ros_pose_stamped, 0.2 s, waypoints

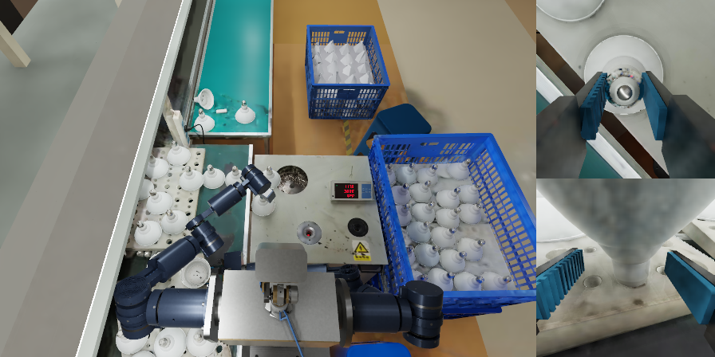R 175 290 127, -10 98 -18, 99 10 -2, 60. L 561 68 121, 18 -15 -97, -62 -78 0, 26. Camera -137 19 1407, 52 2 -85, 2 -100 0
right_pose: {position: {x: 0.1750, y: 0.2900, z: 0.1268}, orientation: {x: -0.520, y: -0.567, z: -0.423, w: 0.479}}
right_gripper: {position: 0.0601}
left_pose: {position: {x: 0.5608, y: 0.0676, z: 0.1208}, orientation: {x: 0.937, y: -0.328, z: 0.113, w: 0.041}}
left_gripper: {position: 0.0255}

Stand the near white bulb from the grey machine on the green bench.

right_pose: {position: {x: 0.1801, y: 0.2591, z: 0.1321}, orientation: {x: -0.522, y: -0.568, z: -0.425, w: 0.474}}
right_gripper: {position: 0.0592}
left_pose: {position: {x: 0.5620, y: 0.0596, z: 0.1564}, orientation: {x: 0.937, y: -0.329, z: 0.115, w: 0.043}}
left_gripper: {position: 0.0000}
